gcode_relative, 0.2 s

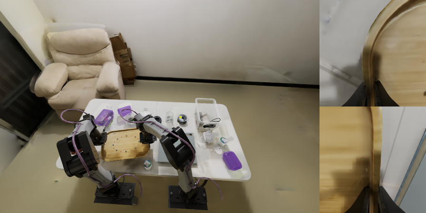R 268 37 78, 0 -1 -100, 19 -98 1, 8. L 242 340 77, 1 -2 -100, 19 -98 2, 8. Camera -83 -49 875, 64 3 -77, 5 -100 1

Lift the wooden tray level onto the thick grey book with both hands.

T1 G91 G1 X0.5 Y-20.2 Z2.4 A0.0 B0.1 C-0.7 S0.0
T2 G91 G1 X3.0 Y-19.9 Z1.8 A0.1 B0.1 C-0.4 S0.0
